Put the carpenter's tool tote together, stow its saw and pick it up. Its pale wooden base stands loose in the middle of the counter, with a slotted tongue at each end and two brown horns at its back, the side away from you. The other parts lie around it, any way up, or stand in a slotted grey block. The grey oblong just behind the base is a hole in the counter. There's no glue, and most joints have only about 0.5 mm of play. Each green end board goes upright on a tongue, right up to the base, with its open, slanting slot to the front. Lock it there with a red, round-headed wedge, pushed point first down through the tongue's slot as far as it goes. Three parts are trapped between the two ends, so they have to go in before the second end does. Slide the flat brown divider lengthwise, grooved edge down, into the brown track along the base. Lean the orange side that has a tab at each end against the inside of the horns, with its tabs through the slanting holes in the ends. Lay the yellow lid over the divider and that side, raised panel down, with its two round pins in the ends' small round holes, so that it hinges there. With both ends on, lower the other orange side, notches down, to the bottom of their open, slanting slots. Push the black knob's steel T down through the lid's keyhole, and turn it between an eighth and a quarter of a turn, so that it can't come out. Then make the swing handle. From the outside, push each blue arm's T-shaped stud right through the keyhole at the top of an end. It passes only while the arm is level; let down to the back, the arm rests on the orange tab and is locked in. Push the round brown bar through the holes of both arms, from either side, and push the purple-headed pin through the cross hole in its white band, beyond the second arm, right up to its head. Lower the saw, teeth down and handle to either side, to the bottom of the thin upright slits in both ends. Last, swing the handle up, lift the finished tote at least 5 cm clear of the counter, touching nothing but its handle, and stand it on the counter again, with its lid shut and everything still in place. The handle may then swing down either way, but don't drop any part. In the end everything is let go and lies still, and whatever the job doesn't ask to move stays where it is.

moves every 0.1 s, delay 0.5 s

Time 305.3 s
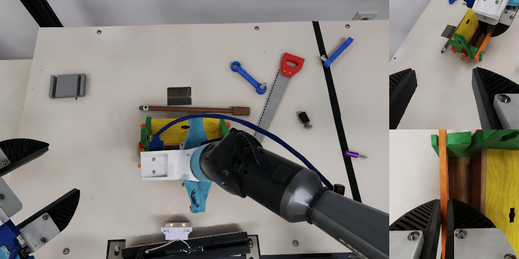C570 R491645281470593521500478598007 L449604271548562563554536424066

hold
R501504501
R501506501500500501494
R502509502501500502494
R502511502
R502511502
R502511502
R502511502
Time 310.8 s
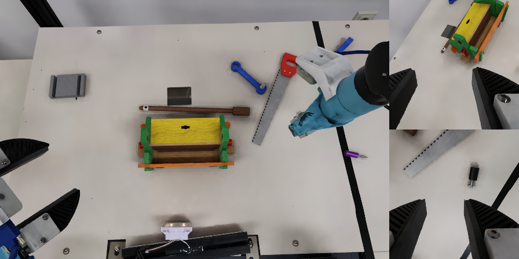C570 R557632299500599513590494544046 L449604271548562563554536424066

R507511507
R506509506499502499500
R505508504
R505508504499502500500
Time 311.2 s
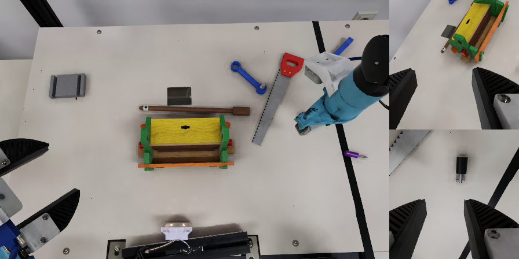C570 R563640301503600502593497535046 L449604271548562563554536424066

R505507504
R505507504499502500500
R504505503
R502502502
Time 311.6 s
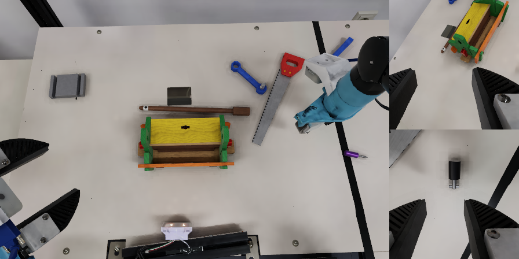C570 R565644303503600501594496533046 L449604271548562563554536424066

hold
hold
hold
R502509502499500500492
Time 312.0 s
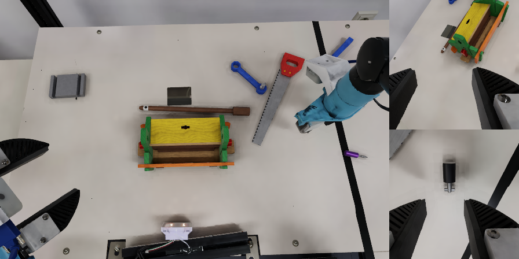C570 R567647304503600500595497532046 L449604271548562563554536424066

R503516502499500501492
R503517502499500501495
R501516500
R499516496
R498515495
R499514495
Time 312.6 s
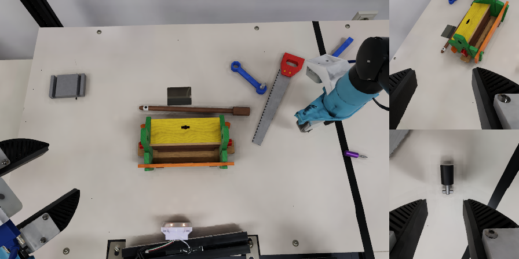C570 R567648305503600500595497531041 L449604271548562563554536424066

R499513495
R499513495
R498513495
R498511495
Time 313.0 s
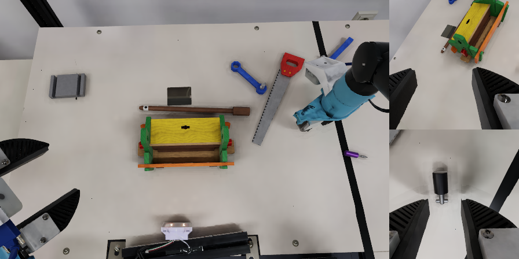C570 R568653306503600501595497530038 L449604271548562563554536424066

R499508495
R499505494
R498505494
R498505494
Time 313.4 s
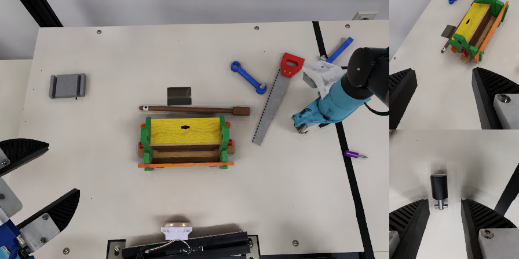C570 R568656306503600501595497530038 L449604271548562563554536424066

R498505494499500501462
R499505494499500501462
R499505494499499501476
R499504494498499500486
R499504494498500500486
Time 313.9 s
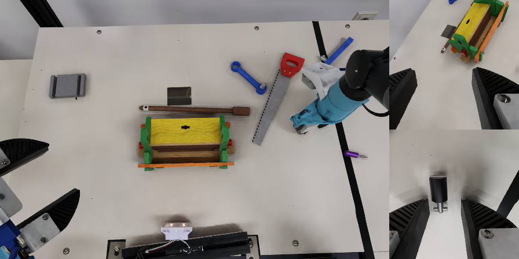C570 R568657306503600501595497530038 L449604271548562563554536424066

R499504494498500500486
R499504494
R499504494
R499504494
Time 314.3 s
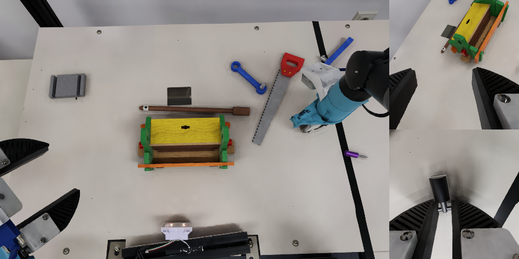C570 R568657306503600501595497530015 L449604271548562563554536424066

R499504494
R499504494
R499504494
R499504494
R499504495
R499494495 L508495508495499494500
R499484494 L515489516490497489500
R499475494 L521486523485496485487
R499466497 L523485526484495483487
R486465506505496503490 L522488524484496484492
R473468512509492505490 L520491521485496486500
R467473514510489506490 L517493517487497488500
R459477516511487508490 L516494518488497489500
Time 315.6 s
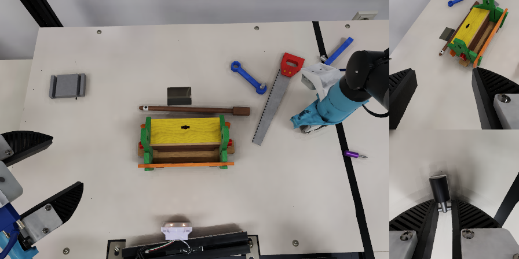C570 R568656305503600500595497531015 L452602274550563560557528423063

R456479517512487508490 L517494519487497488500
R459481518512488508490 L516495518488497489500
R457481518513488508490 L516496519487497489500
R456481516514487508490 L516497520487497489500
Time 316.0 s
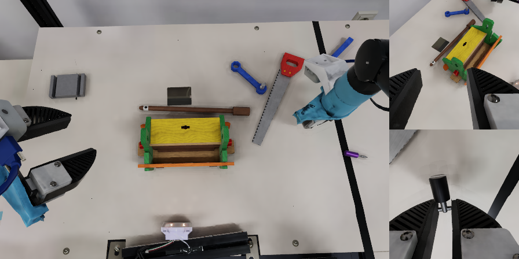C570 R565648306501600504594498534015 L458598283558563552564505423053

R457481514513488508490 L516497519488497489500
R456481512513488508490 L515499520488497489500
R455481510513488508490 L516499521487497490500
R456481509513488508490 L515499520488497490500
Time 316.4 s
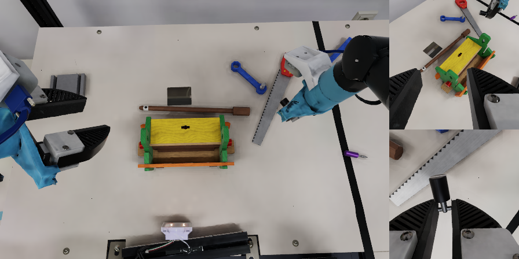C570 R553645310492599512589502546015 L463598290563563545566486426053

R455479507514489508490 L515501521487496490500
R454477506514489508490 L517503521487497490500
R455476505514489508490 L517503521487497490500
R455474504514489509490 L521506521487498490500
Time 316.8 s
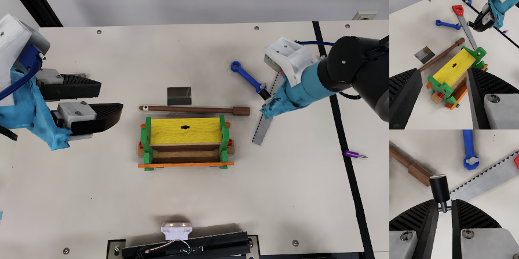C570 R540641315482596523582502557015 L467598297569561539566469432053

R455473503514489509490 L524509521487498490500
R456472501514490508490 L526511521488498491500
R456471499515490508490 L518507513492499494500
R457469498515491509490 L510502505496500497500
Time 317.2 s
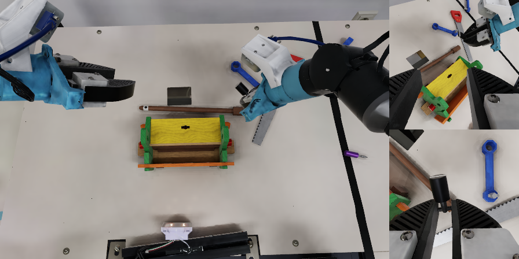C570 R527637317471590532574500567015 L471599306573559534566454441053

R459469497515491508490 L504497501
R470474498511494507490 L503495499
R475476497510495506490 L503496498
R478478496509496505490 L503498498
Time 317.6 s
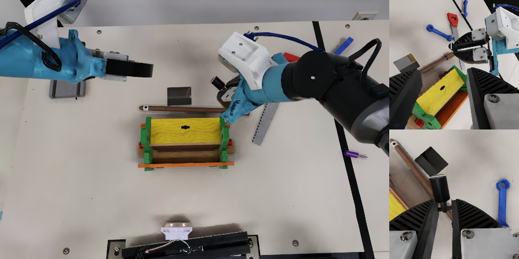C570 R513632318460583539566497575015 L478603314577557528562439451053

R480478496509497505490 L502498498
R481479496508497505490 L501498499
R485480496507497504490 L501498499
R487482497506497504490
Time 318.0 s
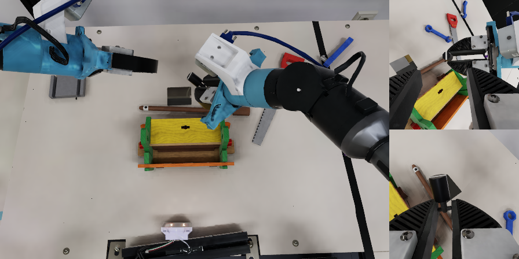C570 R502626317451575545560492580015 L479604315578556528562438452053

R489483497505498503490
R489484497505498503490
R489484497505498503490
R490484497505498503490
